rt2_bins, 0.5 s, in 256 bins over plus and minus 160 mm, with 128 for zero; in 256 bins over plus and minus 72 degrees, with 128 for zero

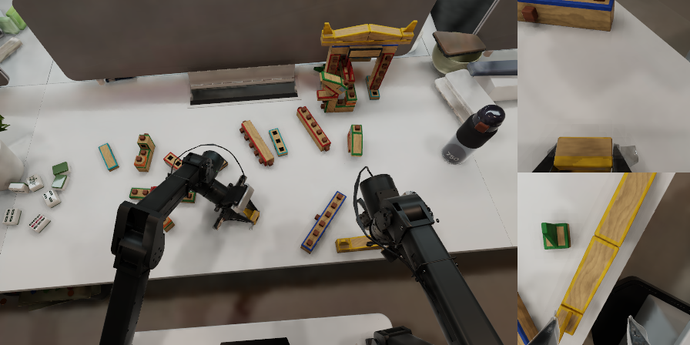R 243 -314 138, 12 -24 -96, -88 -47 1, 44. L 358 -15 20, -42 -76 -50, -87 49 -1, 31. Camera 39 -28 903, 46 -1 -89, -7 -100 -2

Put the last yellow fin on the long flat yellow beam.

0 128 128 128 128 128 128 127 128 128 143 151 114 116 198
